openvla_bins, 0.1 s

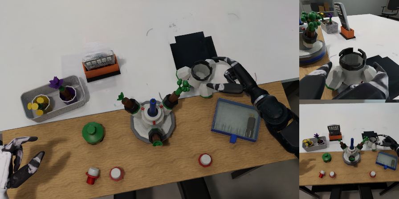R 186 -78 1000, -95 -9 31, 20 -92 35, 79, tips 1 78 171, 1 169 178, -12 94 122, -29 102 125, -46 105 121. L -257 110 769, 88 -42 24, -33 -89 -32, 30, tips -2 105 158, -3 159 162, 11 110 106, 31 106 108, 49 108 108. Camera 1005, 0 -35 -94

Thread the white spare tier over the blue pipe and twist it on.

127 128 128 128 128 128 229 128 128 128 128 128 128 128 128 128 128 128 128 128 128 128 128 128 128 128 128 128 99 128 128 128 128 128 128 128 128 128 128 128 128 128 128 128
